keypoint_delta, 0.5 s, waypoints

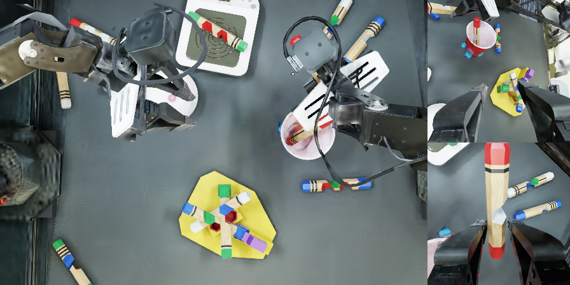R 149 707 167, -13 85 51, 79 -22 57, 22. L -68 569 87, 74 63 -23, 7 -41 -91, 35. Camera 863, -5 100 7, 100 6 0

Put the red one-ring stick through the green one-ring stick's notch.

R464477433506457562473464534 L556476554504489492493508490
